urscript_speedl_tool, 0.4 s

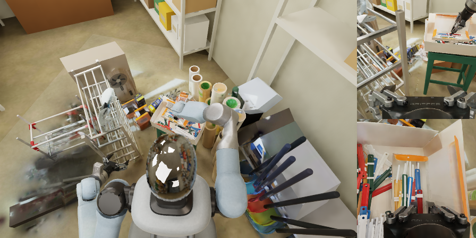R 9 1227 857, -4 88 48, 49 -40 77, 19. L -321 1128 487, 27 57 78, 95 -1 -32, 104. Camera 1708, 1 83 56, 100 -1 0

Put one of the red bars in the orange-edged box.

speedl(in_tool([0.002, -0.003, -0.024, 0.02, 0.04, 0.00]), a=5) # right
rq_move(211) # right
speedl(in_tool([0.000, 0.000, 0.000, 0.00, 0.00, 0.00]), a=5) # left
rq_move(0) # left
